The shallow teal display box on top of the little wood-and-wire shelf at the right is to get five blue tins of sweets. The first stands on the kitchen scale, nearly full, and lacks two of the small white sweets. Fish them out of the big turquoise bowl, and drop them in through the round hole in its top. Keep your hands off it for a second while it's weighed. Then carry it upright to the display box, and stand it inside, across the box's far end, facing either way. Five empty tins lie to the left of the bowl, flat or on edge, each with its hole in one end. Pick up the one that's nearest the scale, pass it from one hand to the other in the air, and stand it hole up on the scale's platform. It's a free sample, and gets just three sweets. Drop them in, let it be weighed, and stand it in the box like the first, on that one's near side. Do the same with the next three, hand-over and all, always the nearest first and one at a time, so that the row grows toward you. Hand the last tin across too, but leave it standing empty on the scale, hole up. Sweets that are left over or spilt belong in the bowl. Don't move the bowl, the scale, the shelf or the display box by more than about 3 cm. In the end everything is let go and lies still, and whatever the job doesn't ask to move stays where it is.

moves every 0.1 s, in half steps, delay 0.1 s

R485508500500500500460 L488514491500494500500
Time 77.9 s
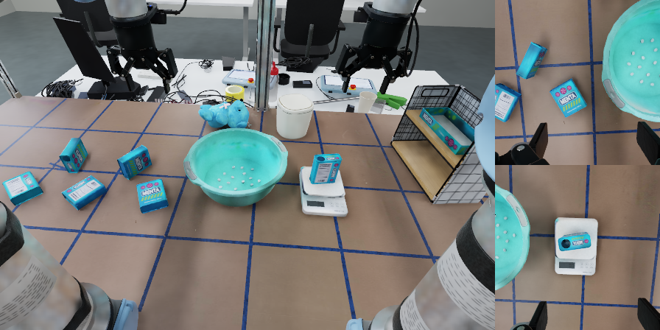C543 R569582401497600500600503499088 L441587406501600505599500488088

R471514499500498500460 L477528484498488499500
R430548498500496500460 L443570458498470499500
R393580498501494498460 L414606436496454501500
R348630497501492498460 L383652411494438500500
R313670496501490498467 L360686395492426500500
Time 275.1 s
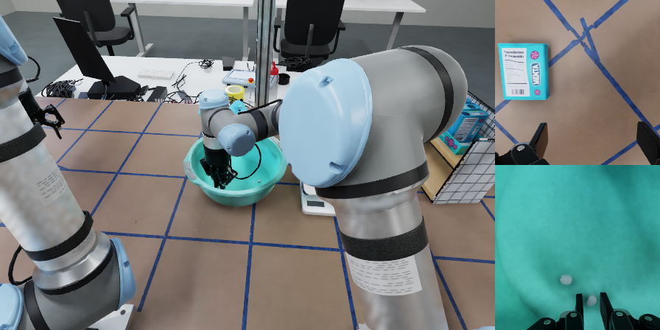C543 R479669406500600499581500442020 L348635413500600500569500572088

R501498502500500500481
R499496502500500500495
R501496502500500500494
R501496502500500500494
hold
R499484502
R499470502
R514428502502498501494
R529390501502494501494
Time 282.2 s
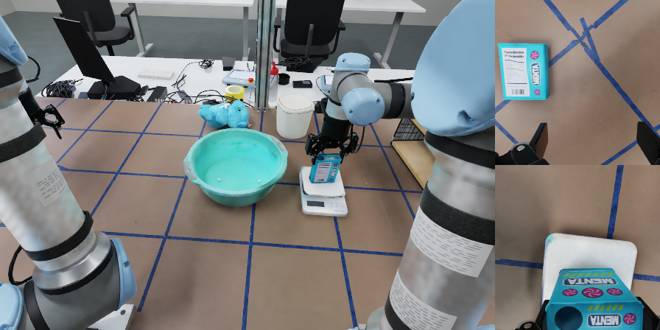C543 R562646410500600500600500507081 L348635413500600500569500572088

R499500498500500500460
hold
R499484498 L489500493
R499470498 L477500486
R513428497 L443514464
R529388501 L412526443500502500500
R571342504 L385562428
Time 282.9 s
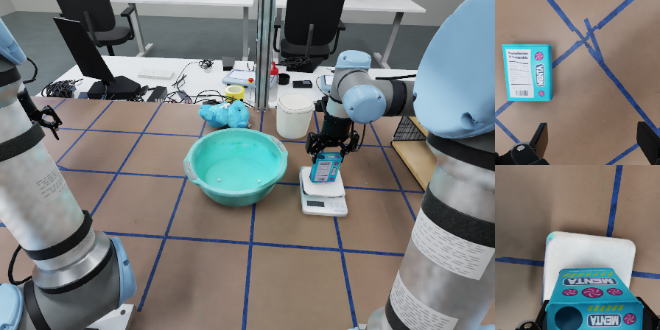C543 R563641410500600500600500507081 L344636411500600500569500572088

R609308504 L369596418
R654284504 L382618423501502498500
R687270504 L398628434
R711270502 L430606452
R723274501 L455582467
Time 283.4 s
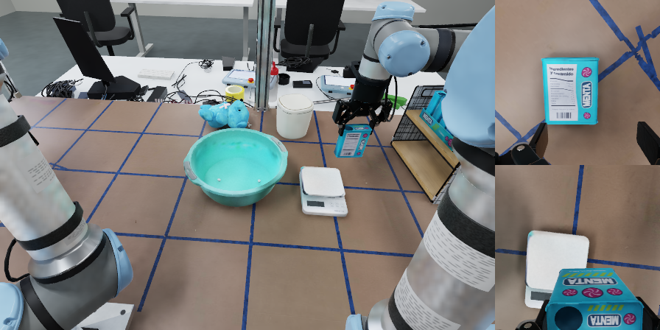C543 R584612411500600500600500507081 L327651400500600500570500571088

R729304501 L476552481
R732332499 L488532491
R732380499 L495518495
R733420502501500502490 L497510497
R733454502 L499506498
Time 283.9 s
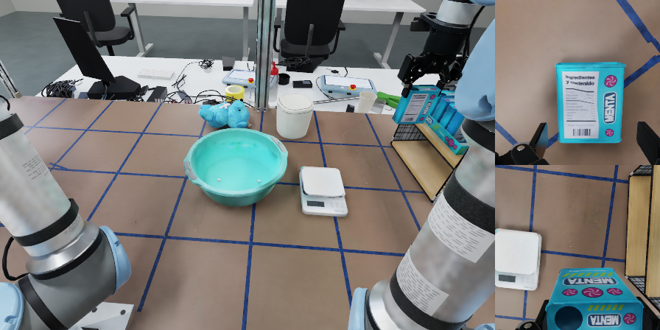C543 R615588412500600500600500507081 L324657398500600500570500571088

R735474502 L499504498
R723486503
R711492502
R671496502
R636498501
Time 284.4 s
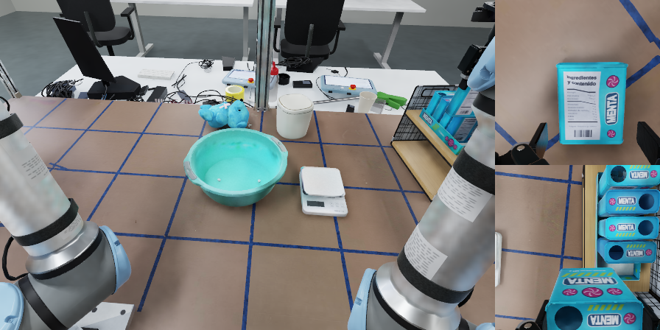C543 R649584413499600501600501507081 L324657398500600500570499571088

R591508499
R556518500
R531520500
R516516500
R506512500
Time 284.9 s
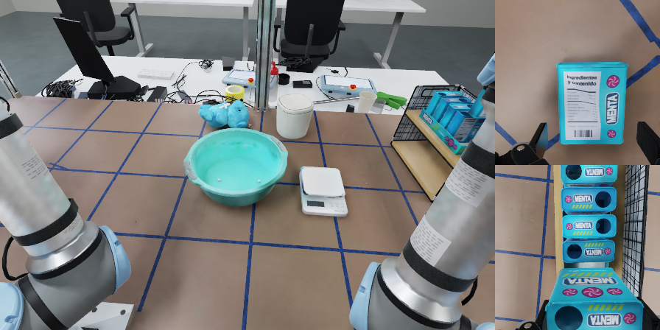C543 R663585413499600501600501507081 L324657398500600500570499571088

R502508501
R500504500
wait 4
R500506500
R501514498
R501534498
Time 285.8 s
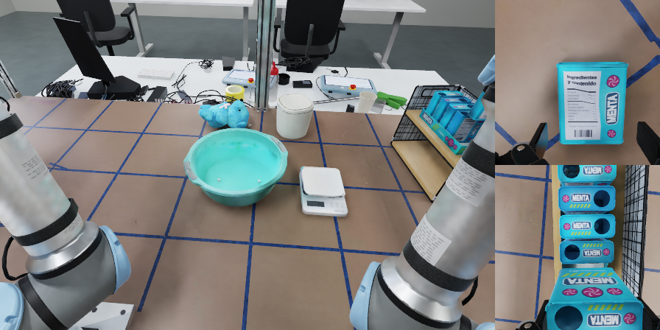C543 R663587413499600501600501507081 L324658398501600500570499571088

R501552498
R500574500
R498588499
R498596499
R498600499
